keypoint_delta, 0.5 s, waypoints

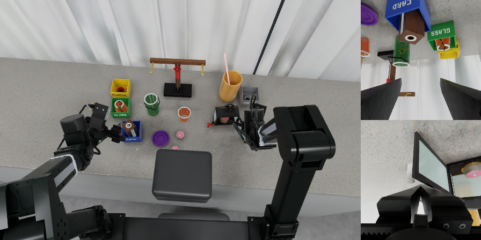R 292 857 408, 23 77 59, -93 1 36, 0. L -240 736 358, 24 63 73, -95 0 32, 55. Camera 920, 0 89 45, 100 0 0

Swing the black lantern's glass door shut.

R434497476498500503498499503 L500500500495500501504500498
